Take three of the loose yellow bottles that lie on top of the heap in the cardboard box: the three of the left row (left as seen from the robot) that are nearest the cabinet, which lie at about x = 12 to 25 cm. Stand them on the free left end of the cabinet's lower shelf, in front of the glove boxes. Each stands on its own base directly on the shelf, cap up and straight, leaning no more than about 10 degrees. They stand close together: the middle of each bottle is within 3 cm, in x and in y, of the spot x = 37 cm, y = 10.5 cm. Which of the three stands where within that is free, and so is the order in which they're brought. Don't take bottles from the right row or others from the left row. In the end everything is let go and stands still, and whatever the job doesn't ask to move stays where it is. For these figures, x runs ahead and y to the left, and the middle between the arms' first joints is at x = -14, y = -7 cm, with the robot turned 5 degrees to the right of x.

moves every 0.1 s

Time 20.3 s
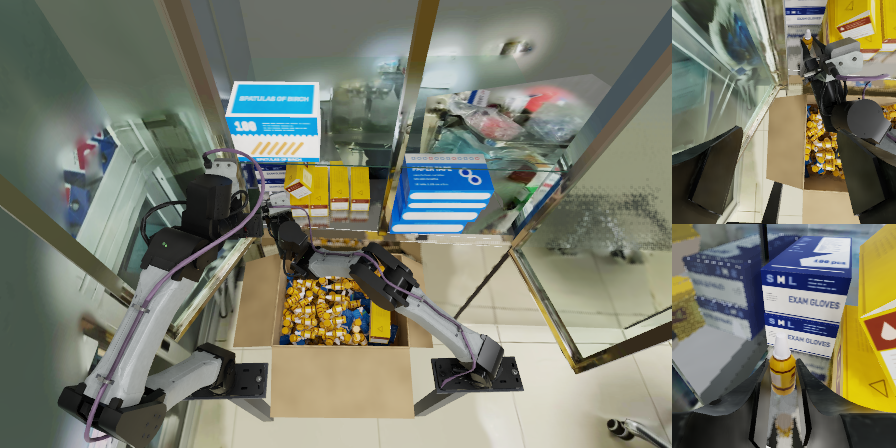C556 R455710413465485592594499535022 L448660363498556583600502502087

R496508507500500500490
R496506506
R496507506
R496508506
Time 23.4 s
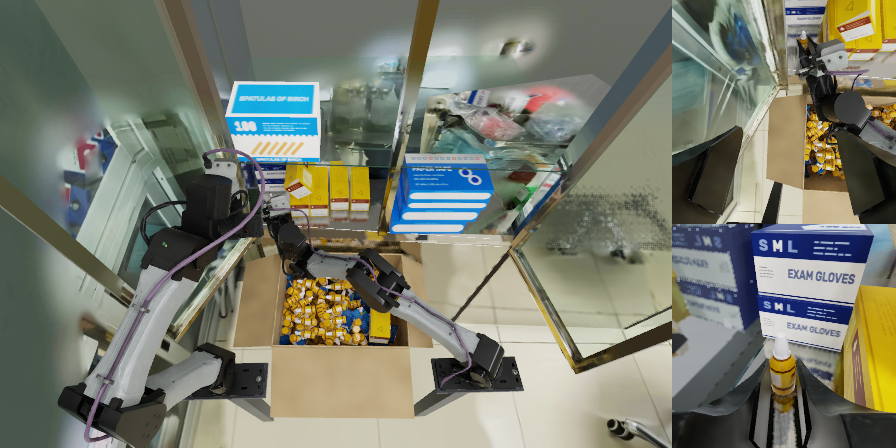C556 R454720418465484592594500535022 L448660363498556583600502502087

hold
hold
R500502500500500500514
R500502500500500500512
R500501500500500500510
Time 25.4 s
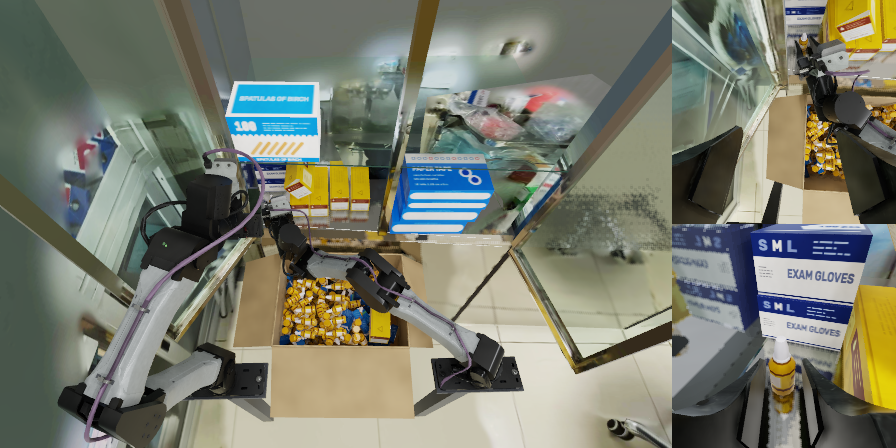C556 R454720418465483592594500535033 L448660363498556583600502502087

R498461477503499505500
R499458478502500505500
R500454471502499504500
R503451466501499504500
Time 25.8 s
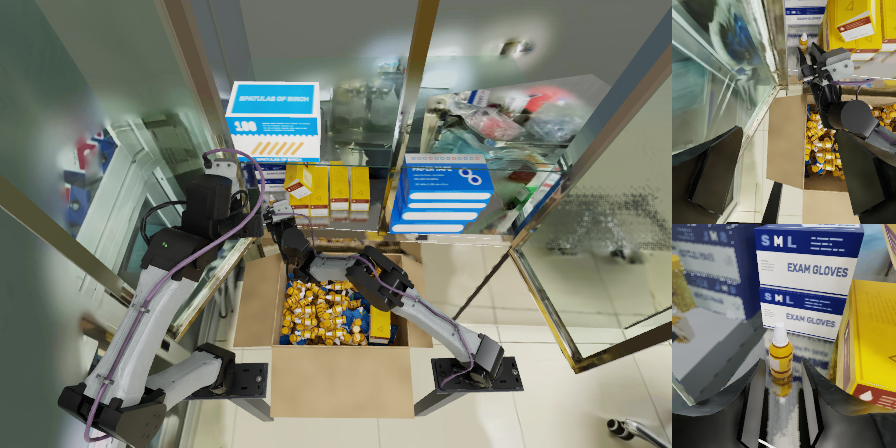C556 R456719413463485592593498537033 L448660363498556583600502502087

R507450460500498503500
R509448458500497502500
R511452456499497501500
R512457456497497500500
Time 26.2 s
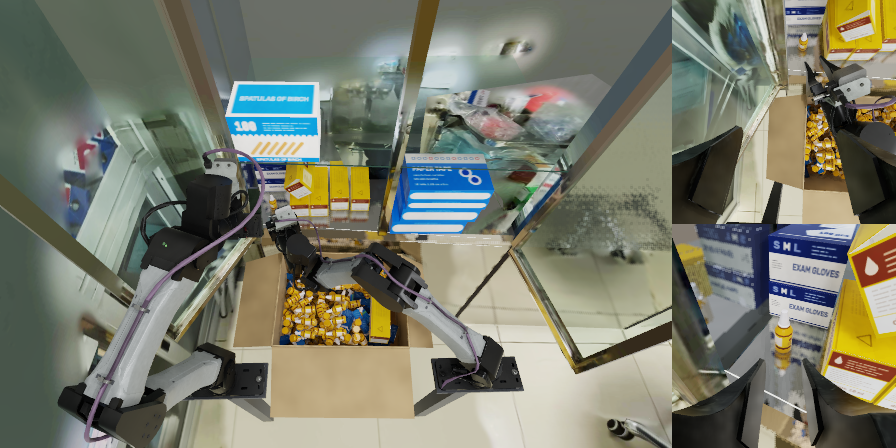C556 R460714401458491590591494541033 L448660363498556583600502502087

R513469457494494497500
R515480457491492493500
R514495462488490489500
R512506465486488486500
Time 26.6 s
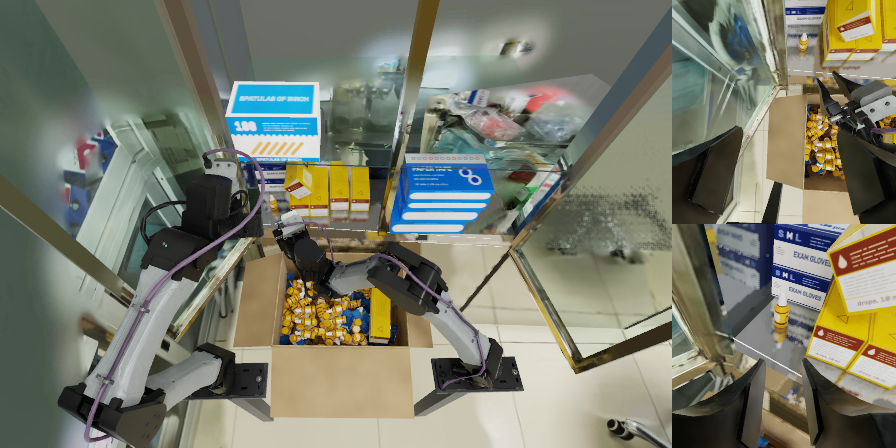C556 R467711391453502588588490547033 L448660363498556583600502502087

R509516466485486484500
R510523465483485482500
R511524467482485481500
R513523468482486481500
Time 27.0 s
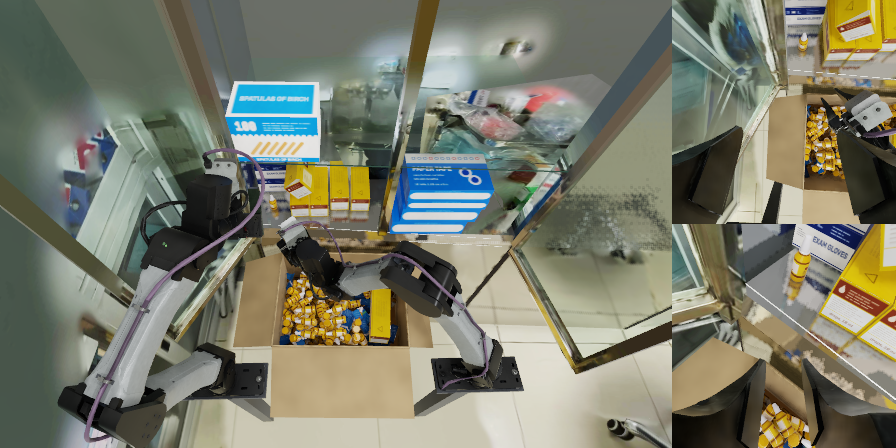C556 R470720383443524579577483561033 L448660363498556583600502502087

R513523469482486481500
R516525472482486481500
R516526475482486481500
R517524478483486481500
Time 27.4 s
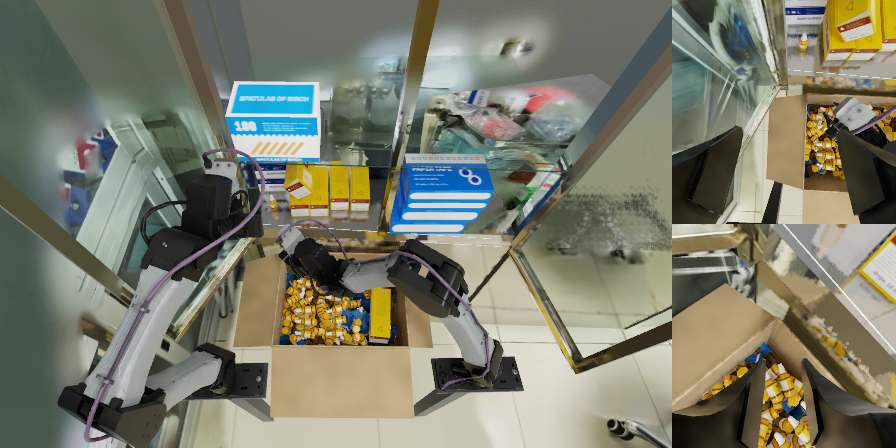C556 R473731376440547564564481574033 L448660363498556583600502502087

R513521481483486481500
R507516484485486482500
R501514489485485482500
R501524491485485481500
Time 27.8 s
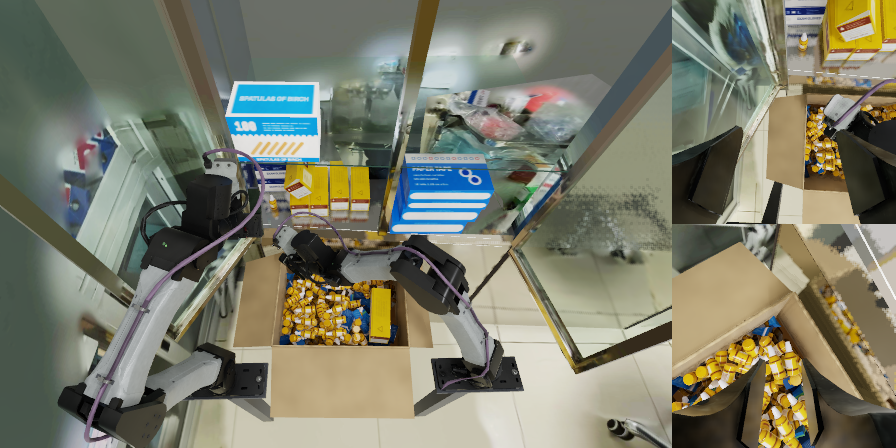C556 R473735374440563549552484584033 L448660363498556583600502502087

R505539491483484477500
R510547489481484475500
R513549488480485475500
R514545488481486476500
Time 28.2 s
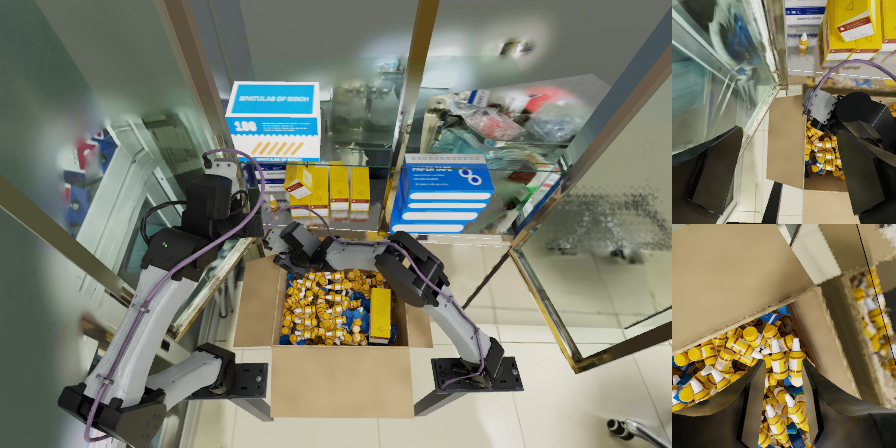C556 R470747375447579531537489592033 L448660363498556583600502502087

R516532487485489481500
R520529485487492483500
R521525485489495486500
R517522490490497488500
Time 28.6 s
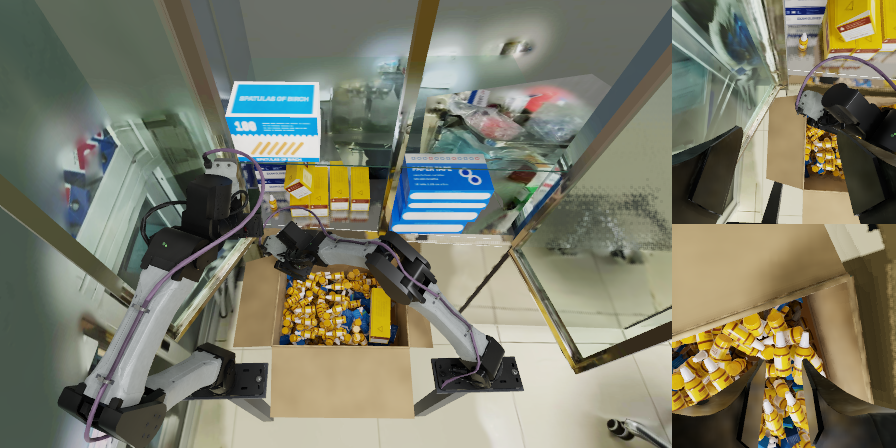C556 R472756374455587520530494595033 L448660363498556583600502502087

R516520492491498490500
R516516493493498491500
R515512492494499492500
R513510493494499493500
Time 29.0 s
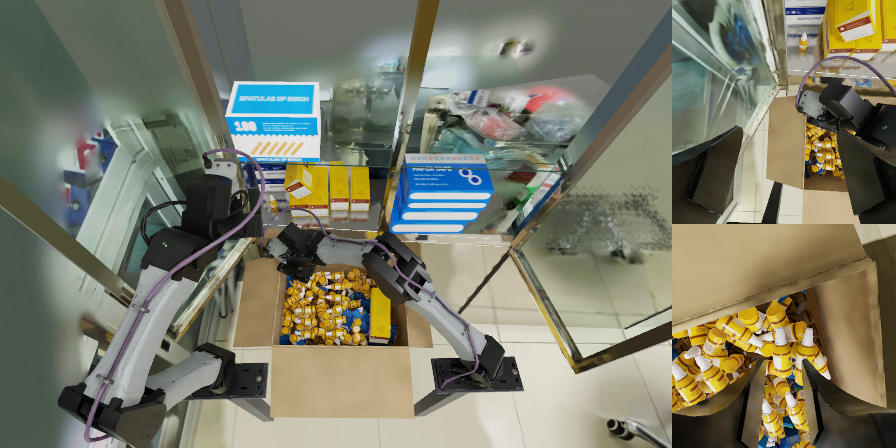C556 R474761374459590515529497596033 L448660363498556583600502502087

R511509493495499493500
R511510494495499493500
R513511493495499493500
R512509493495499493500
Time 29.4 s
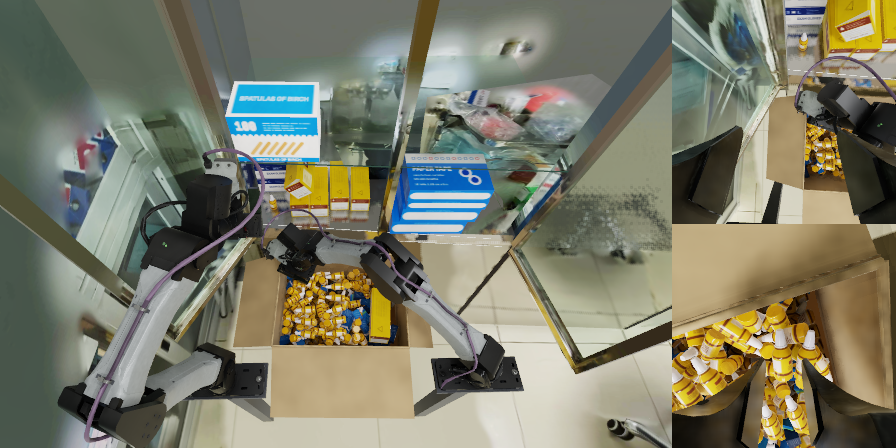C556 R475763374460591514529498596033 L448660363498556583600502502087

R512506493495499494500
R510503494496499495500
R510501494497499495500
R509501494497499495500
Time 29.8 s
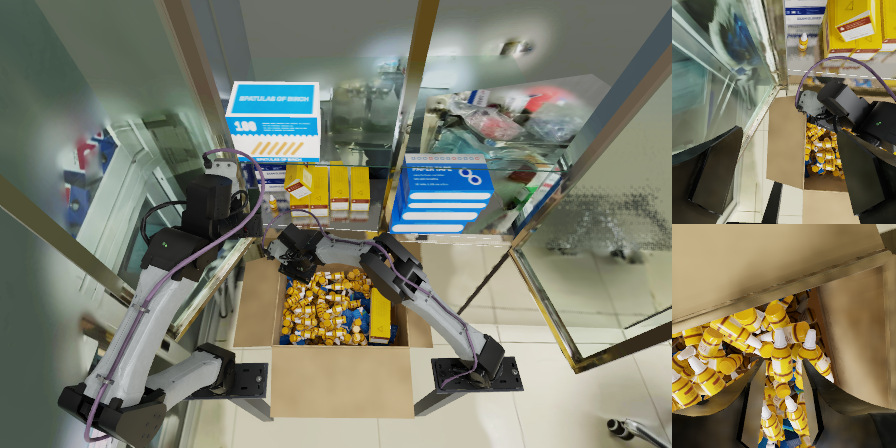C556 R475764374461591513529499596033 L448660363498556583600502502087

R509501493497499495500
R509501493497499495500
R509501494497499495500
R509501493497499495500
R509501493497499495500
R509501493497499495500
R509501493497499495500
R509501493497499495500
R508500494497499496500
R506500496498499497500
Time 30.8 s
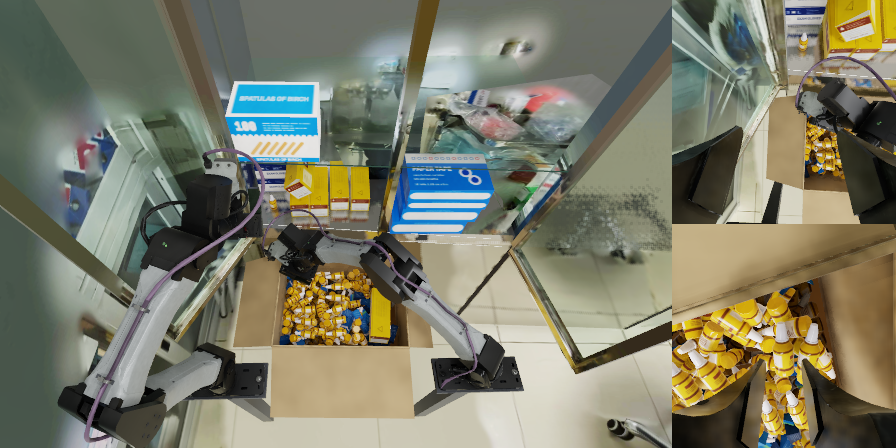C556 R477764373463592511529500596033 L448660363498556583600502502087

R504501497
R502500498
R502500498
R502500499
hold
R502500499
R501500499
R501500499
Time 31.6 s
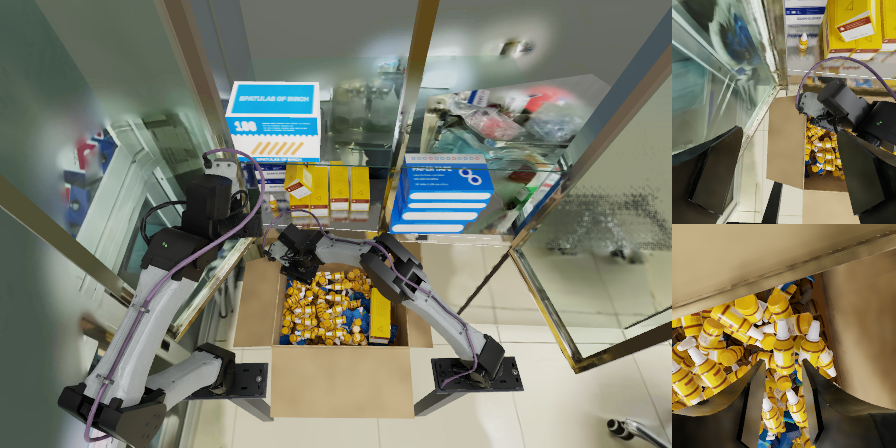C556 R477764373464593511528500596033 L448660363498556583600502502087

hold
R501501499
R502501498
R502501499
R502504498499500499500
R502507497499499498500
R502508497
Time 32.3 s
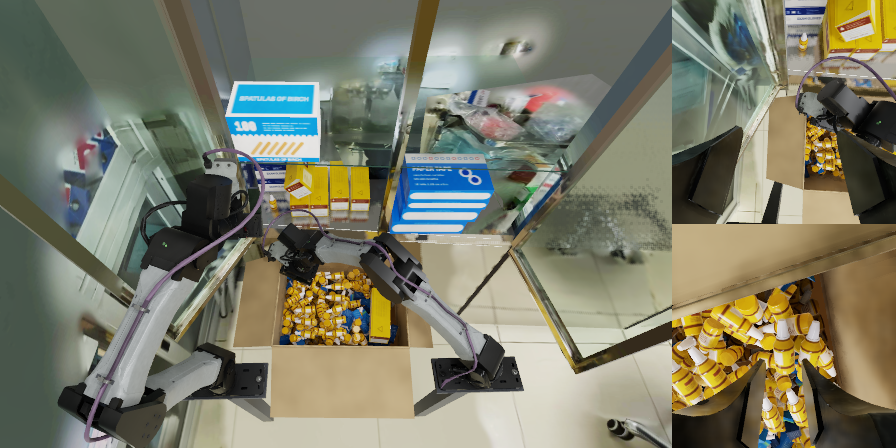C556 R477764373464593510528500596033 L448660363498556583600502502087

R503510497498498498500
R503510497498498498500
R502508497
R502508497498498498500
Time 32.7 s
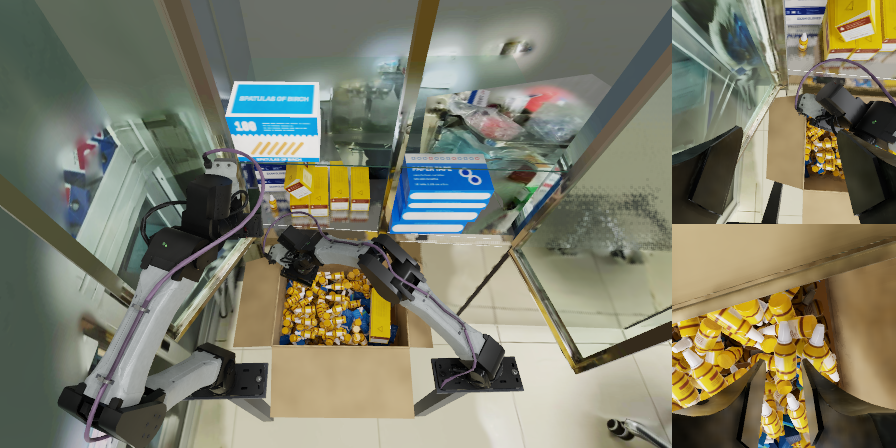C556 R478767372466593509526501597033 L448660363498556583600502502087

R502509497
R502508497
R503510497
R503510497499499498500
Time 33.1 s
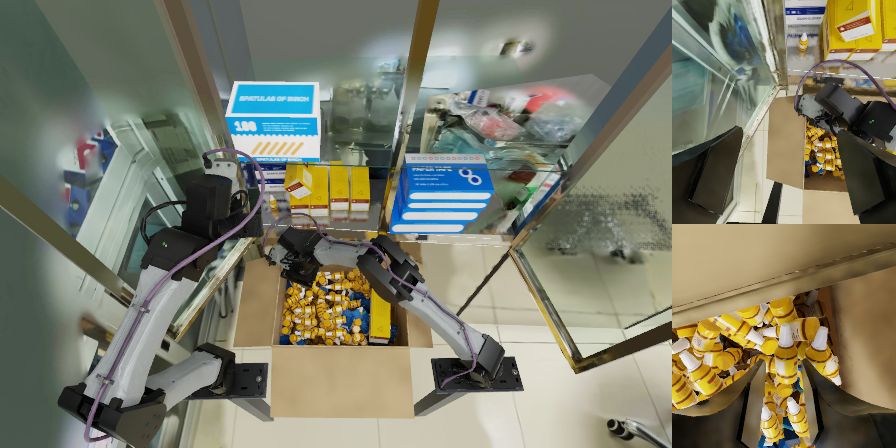C556 R478769372466594508525501597033 L448660363498556583600502502087

R503510497
R503511498
R501510498499499499500
R500508499
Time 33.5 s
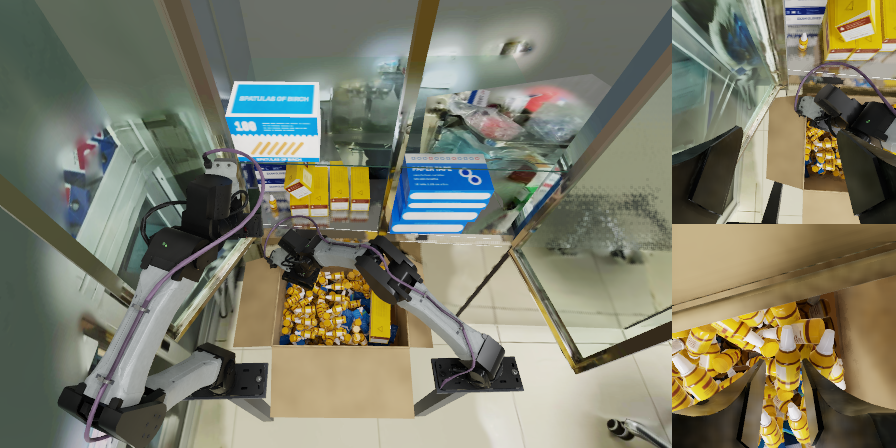C556 R479772371468594507525502597033 L448660363498556583600502502087

R501509499
R502509498499500499500
R502508498
R503510498499500498500
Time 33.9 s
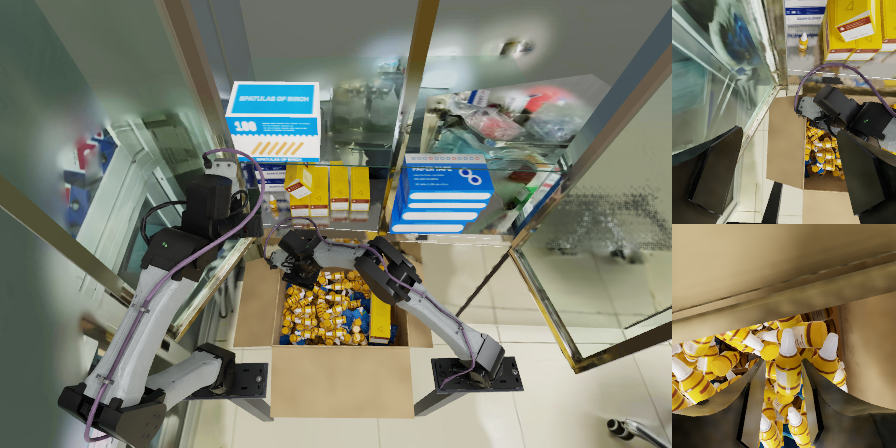C556 R479773371468595506524502597033 L448660363498556583600502502087

R504512497
R505513496498500498500
R500500500500500500500
hold
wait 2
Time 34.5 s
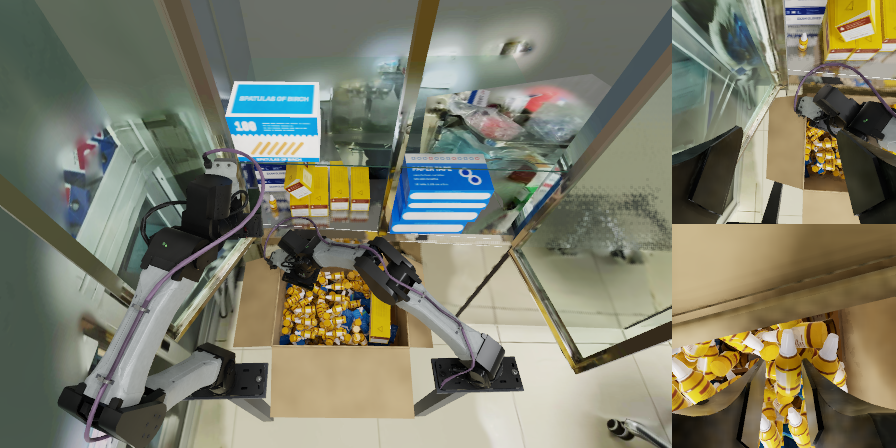C556 R479773371468595506524502597033 L448660363498556583600502502087

R500501500500500500476
R500501500500500500476
R501502498500500500485
R500502498500500500488
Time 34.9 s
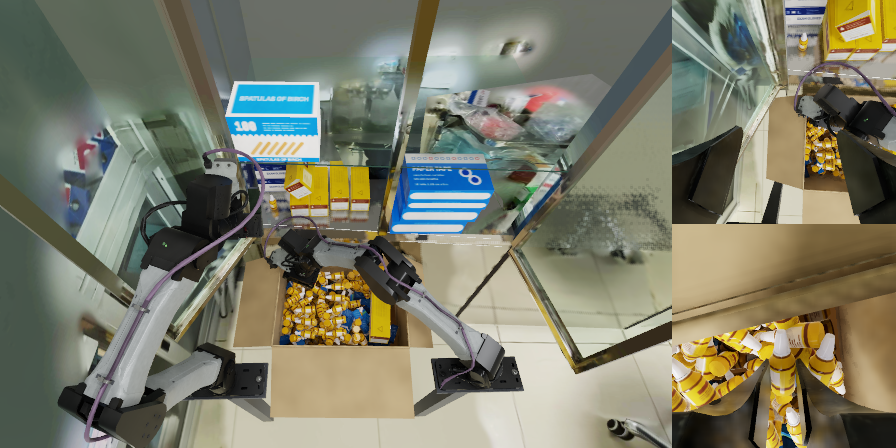C556 R479773372468595506524502597022 L448660363498556583600502502087

R500502498499500500488
R500502498500500500488
R494482498503499503490
R488463498506498507490
R490449498509500510490
R491435500511503513490
R486427504516507519490
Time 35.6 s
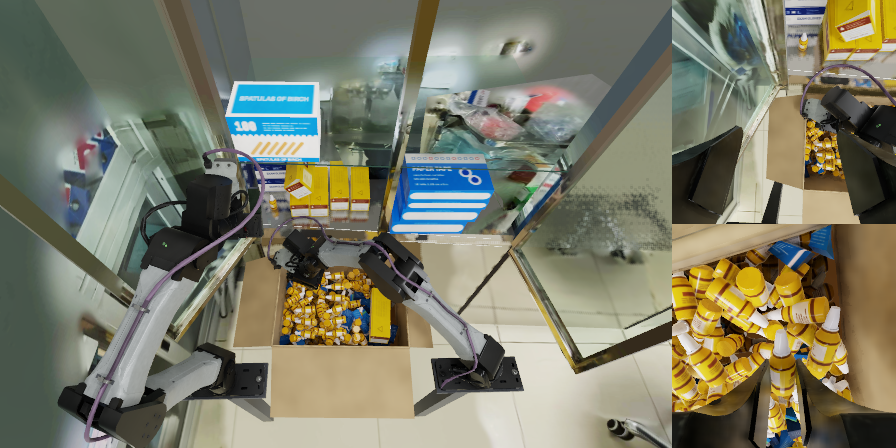C556 R482767369466594508525501597022 L448660363498556583600502502087

R481427507520511522490
R482434507522515523490
R481441507522517522490
R483445508522518522490
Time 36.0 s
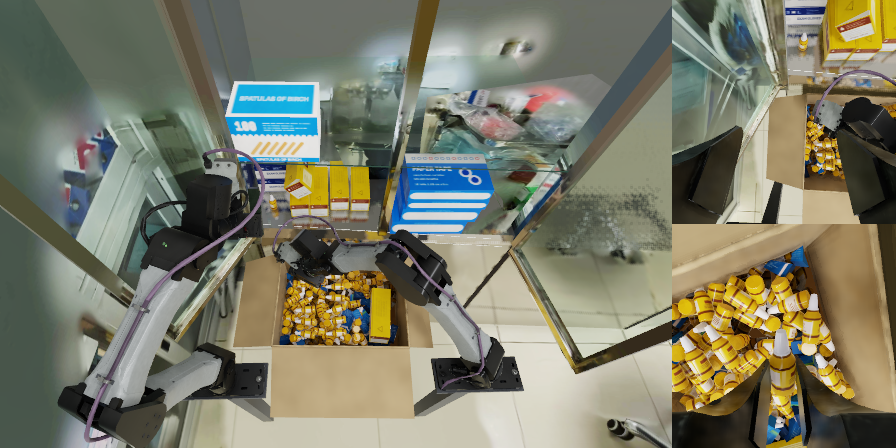C556 R482754368454586525535492593022 L448660363498556583600502502087

R484443510522519523490
R484440512523520524490
R483437514523520525490
R482435516524520525490
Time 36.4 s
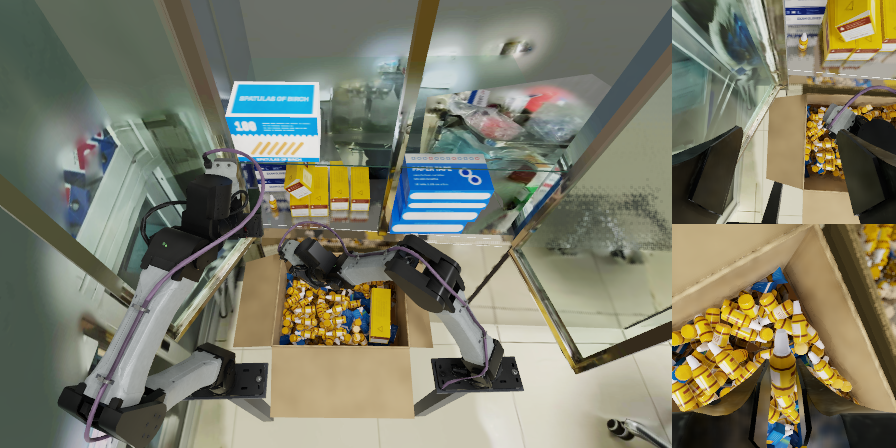C556 R482746368449574544549483585022 L448660363498556583600502502087

R483435516523520526490
R484436517523520526490
R484436516523520526490
R484436517523520526490
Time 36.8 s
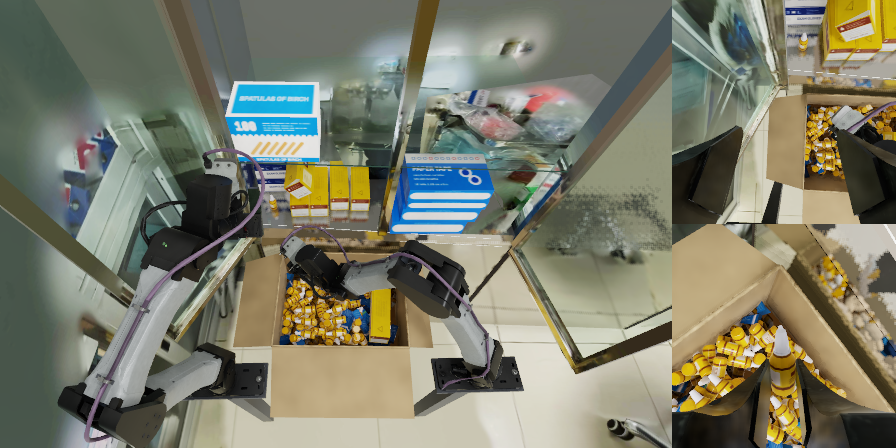C556 R479738372447558563563477574022 L448660363498556583600502502087

R484434517523520526490
R485435517523520527490
R487439517523520526490
R487442516523520526490
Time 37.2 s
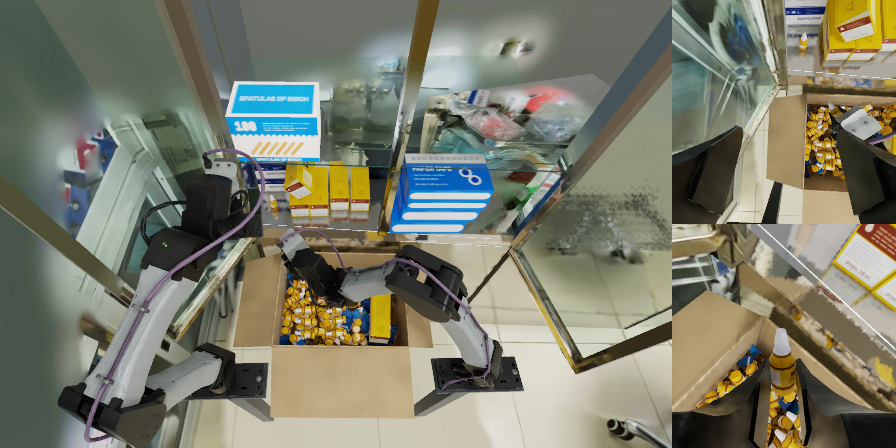C556 R475726376449535579577477560022 L448660363498556583600502502087

R487447516522520526490
R486449516522519525490
R485445516522519526490
R486441515523519526490
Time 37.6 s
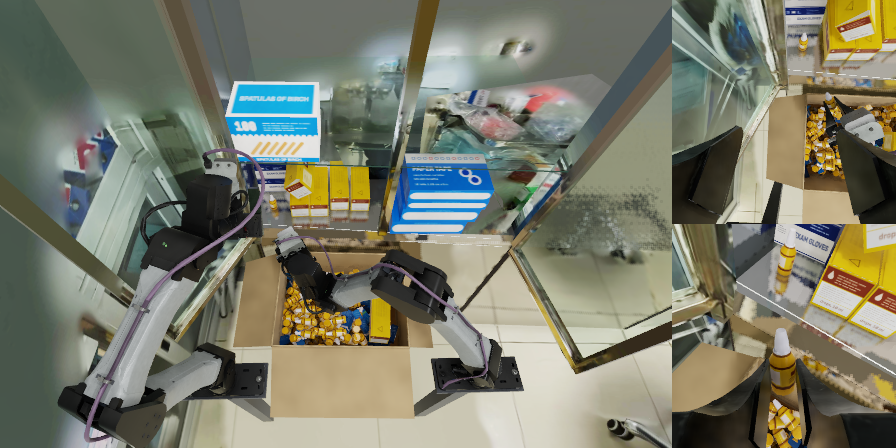C556 R470719381458513590588481544022 L448660363498556583600502502087

R488441514523518526490
R489448518521517525490
R491455524519516523490
R494469530514512518490
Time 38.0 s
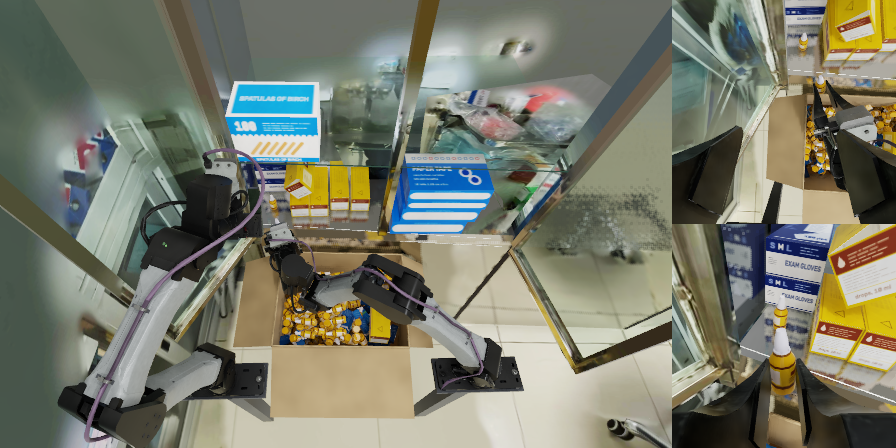C556 R462709388470489595595491529022 L448660363498556583600502502087

R498481532510509513490
R505487526506507509490
R506492525504505508490
R504493521503503507490
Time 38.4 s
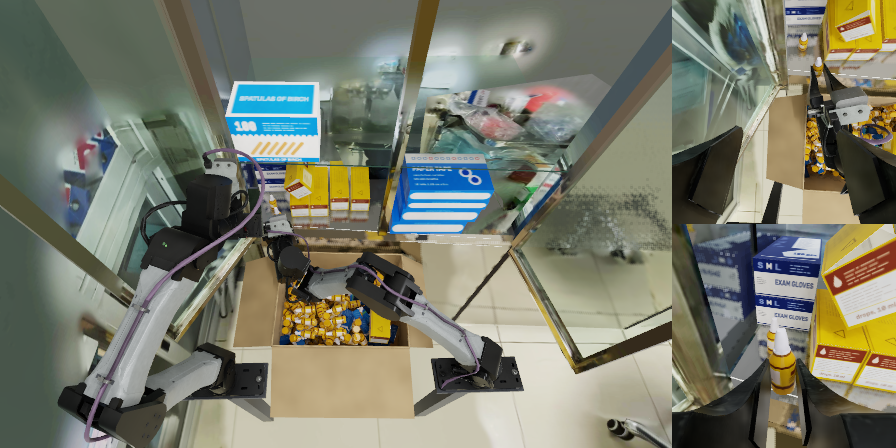C556 R462708398476483596597494523022 L448660363498556583600502502087

R500494518502502507490
R498496515502501505490
R498498511501500504490
R497499509501499503490
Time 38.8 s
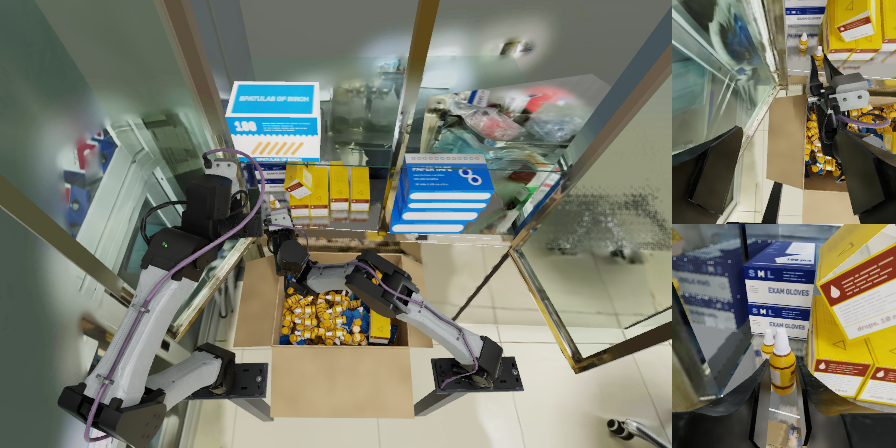C556 R462709403479481596598496521022 L448660363498556583600502502087

R496499507501498503490
R496498508501498504490
R497498508501499504490
R497498509501499504490
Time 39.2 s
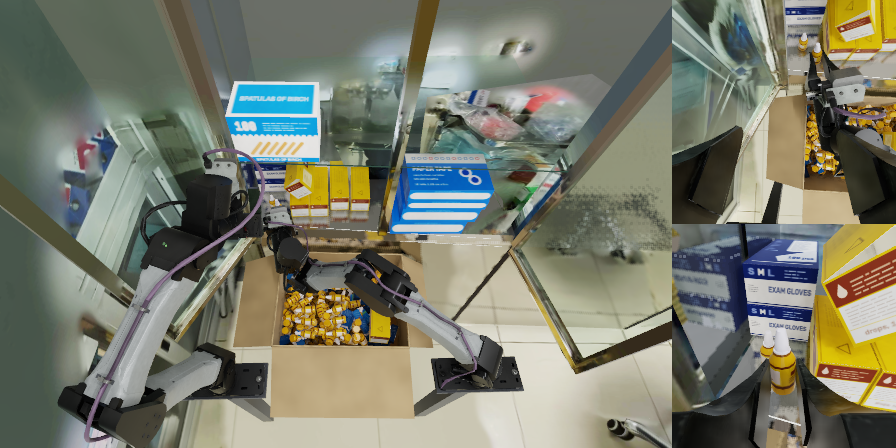C556 R461710405479481596598495521022 L448660363498556583600502502087

R497498507501499504490
R498497504500499504490
R498496501500499504490
R498494500501499505490
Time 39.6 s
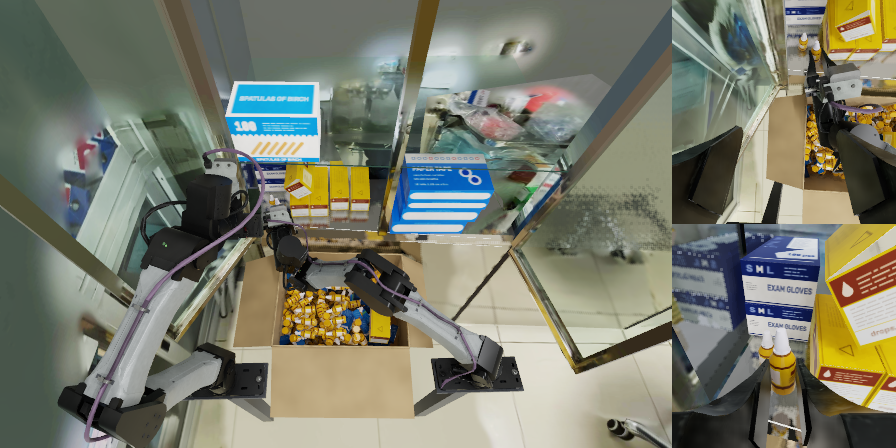C556 R461711407478482596598494521022 L448660363498556583600502502087

R498493500501499505490
R498493499501499505490
R498494499501499505490
R498493499501499505490
R498493499501499505490
R498493499501499505490
R498493499501499505490
R498493499501499506490
R499493500501499505490
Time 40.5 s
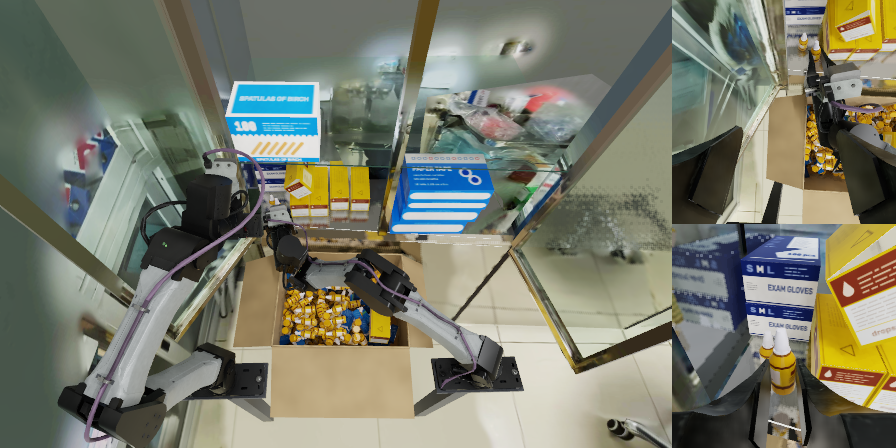C556 R461711407478482596598496521022 L448660363498556583600502502087

R499493500501499504490
R499494499502499504490
R499494500502499503490
R500493500502499503490
R500494500501499503490
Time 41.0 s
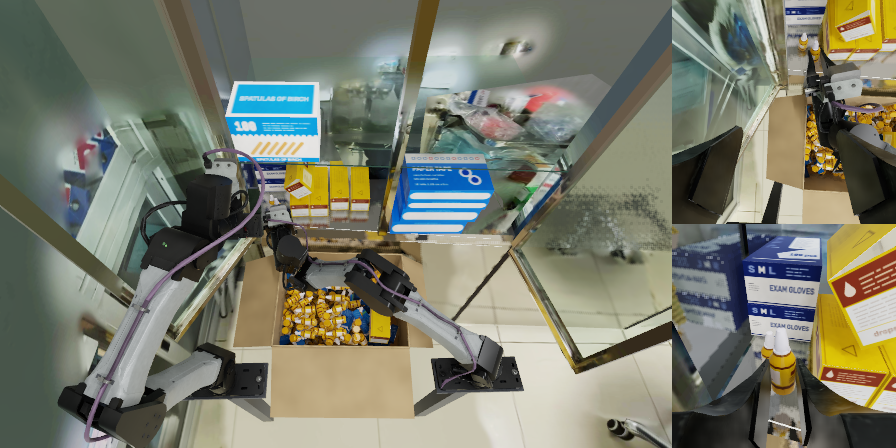C556 R460711406478482596598496522022 L448660363498556583600502502087

R500494500501500504490
R500494500501500504490
R501494500501500503490
R501494500501500503490
R501494500501500503490
R501494500501500503490
R501494500501500503490
R501494500501500503490
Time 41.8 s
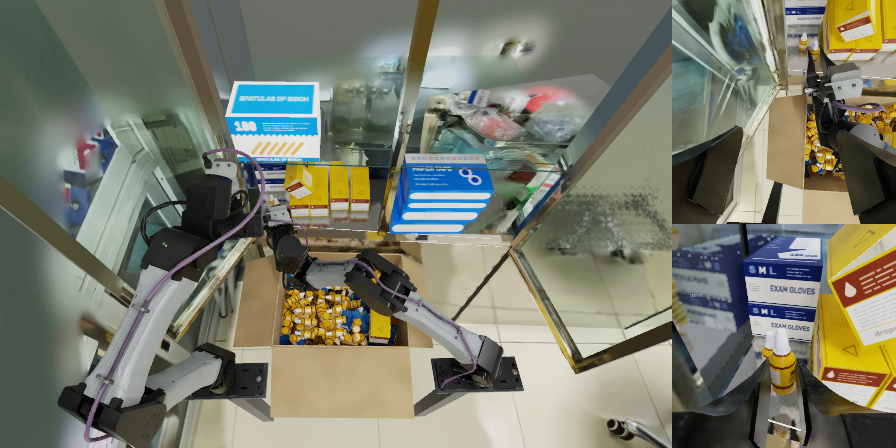C556 R460711406478482596597497522022 L448660363498556583600502502087

R500496502501500503490
R500498504501500503490
R500500505
R499503507
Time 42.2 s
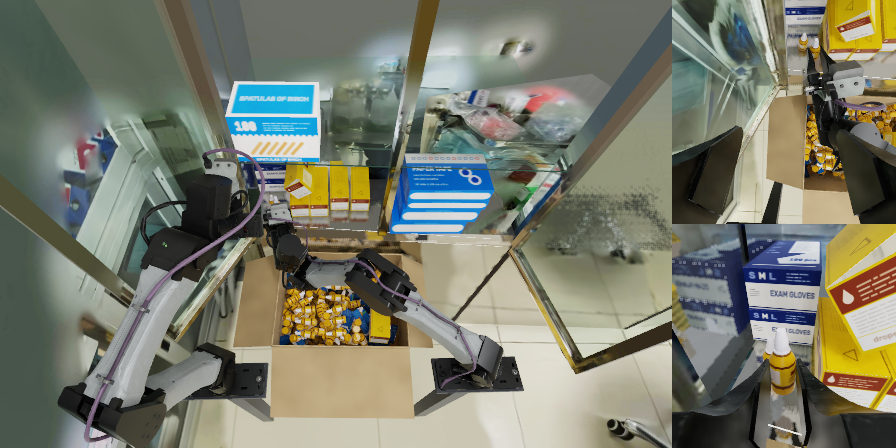C556 R460709407478481596598499522022 L448660363498556583600502502087

R499508507
R499509506
R499510506
R498509507
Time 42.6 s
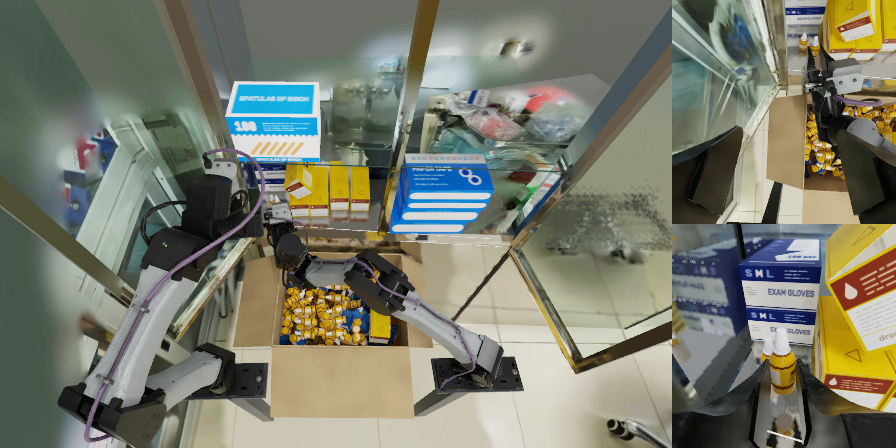C556 R460711409479480596598500522022 L448660363498556583600502502087

R498508506
R498510507
R498512507499500499490
R497512506
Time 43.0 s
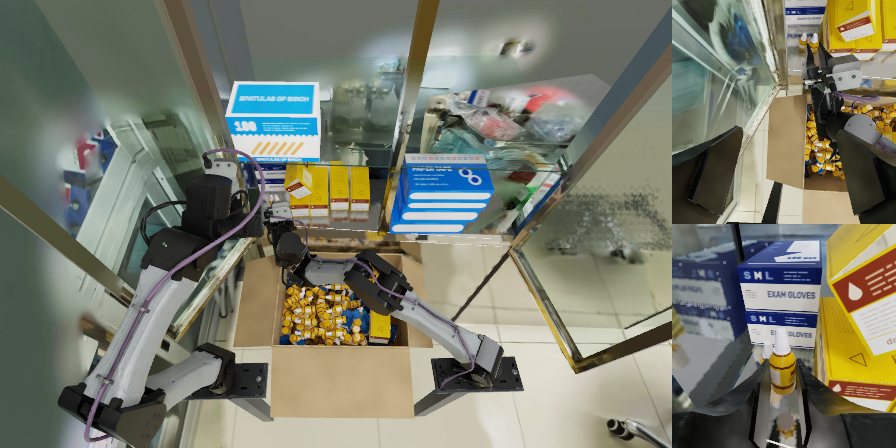C556 R459712411479479596598502521022 L448660363498556583600502502087

R498514506
R498515505498499498490
R499514505498499498490
R499515504498499497490
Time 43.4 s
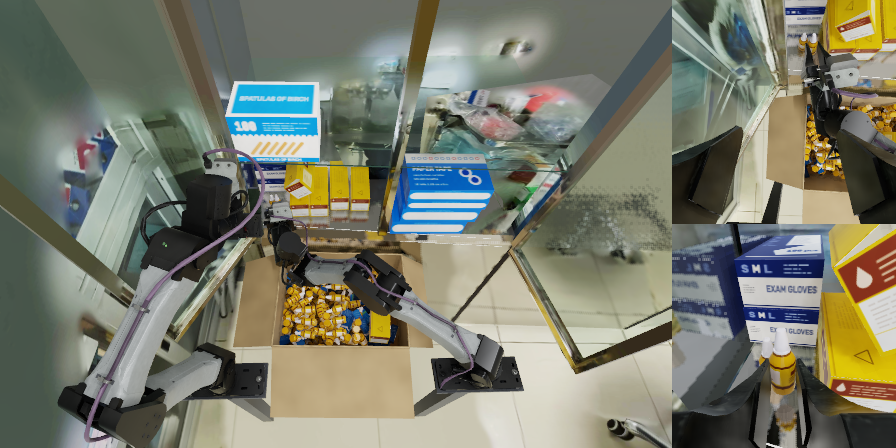C556 R459714412479480596598502522022 L448660363498556583600502502087

R499515503498500497490
R499514502498500497490
R499515501498500497490
R500516501498500497490
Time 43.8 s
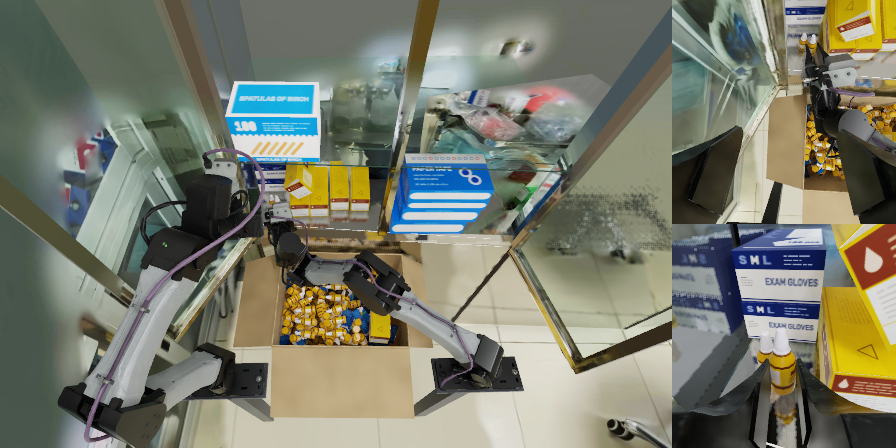C556 R459716413479481596598501522022 L448660363498556583600502502087

R500514501498500497490
R500515500498500497490
R500515500498500497490
R500514500498500497490
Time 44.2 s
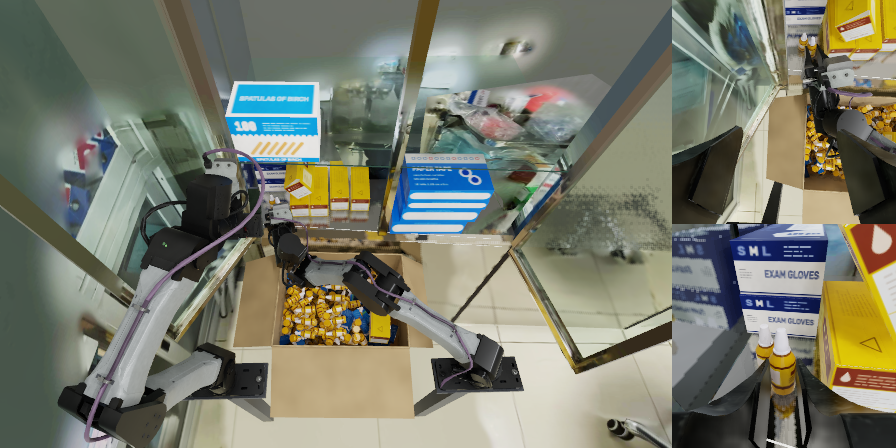C556 R459718413479482596598500522022 L448660363498556583600502502087

R501516500498500497490
R501517500498500497490
R501515500498500497490
R501517500498500497490
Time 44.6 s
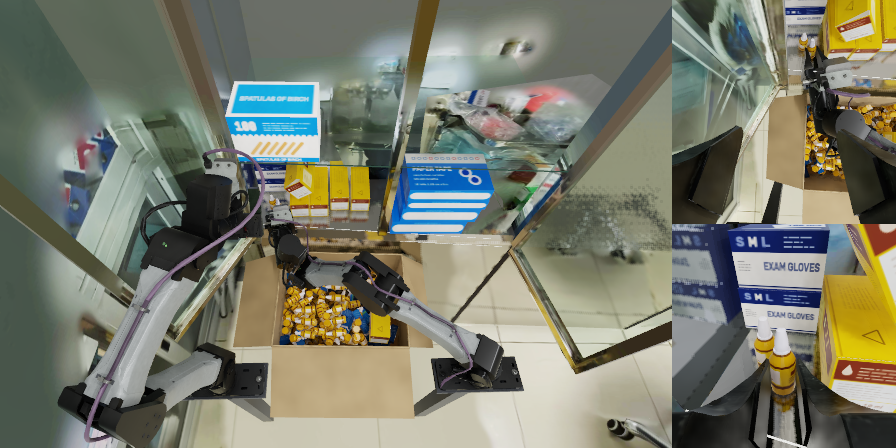C556 R459720413479482596598500522022 L448660363498556583600502502087

R501518500498500496490
R501519500498500496490
R501522500497500496490
R500500500500500500490
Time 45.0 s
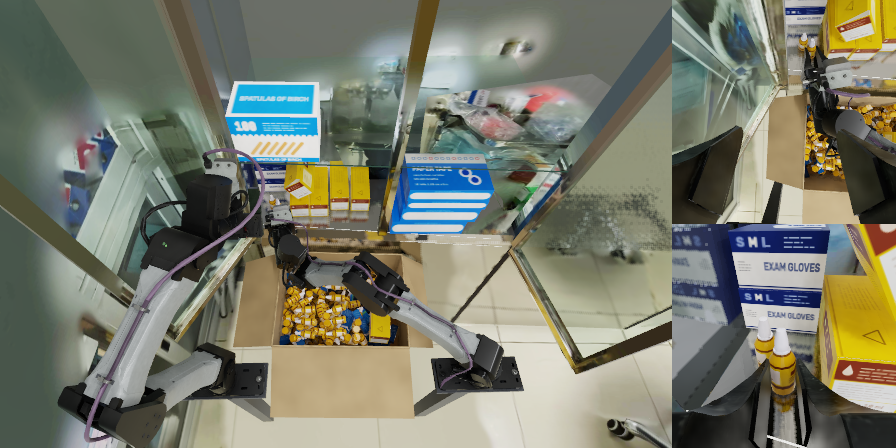C556 R459720413479482596598500522022 L448660363498556583600502502087

hold
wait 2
R500501500500500500514
R500501500500500500508
R500501500500500500505
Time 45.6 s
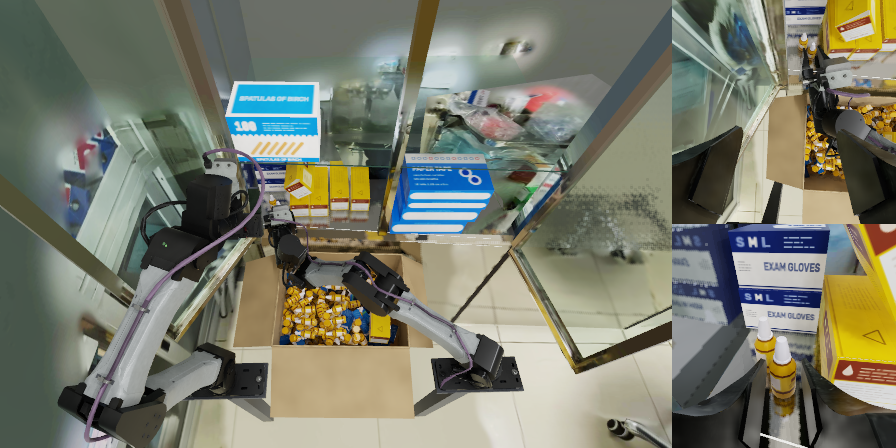C556 R459720413479482596598500522030 L448660363498556583600502502087

hold
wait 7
R498483491502499503500
R496465481503499506500
R498463477503499505500
